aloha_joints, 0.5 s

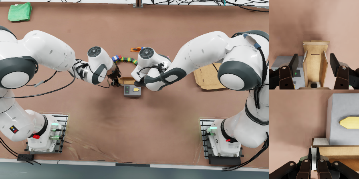R joints 46 28 9 -124 -11 151 -116, 311 -65 25, 0 -3 -100, 1 100 -3, 10. L joints -41 20 -13 -141 -30 171 -115, 308 104 45, 0 -24 -97, 100 1 0, 64. Camera -142 -15 1094, 35 1 -94, 2 -100 -1
[-0.713, 0.350, -0.223, -2.454, -0.523, 2.983, -2.012, 0.73, 0.806, 0.489, 0.162, -2.170, -0.188, 2.640, -2.017, 0.11]

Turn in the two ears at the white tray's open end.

[-0.662, 0.410, -0.273, -2.423, -0.549, 3.014, -1.961, 0.73, 0.806, 0.489, 0.162, -2.170, -0.188, 2.640, -2.018, 0.00]
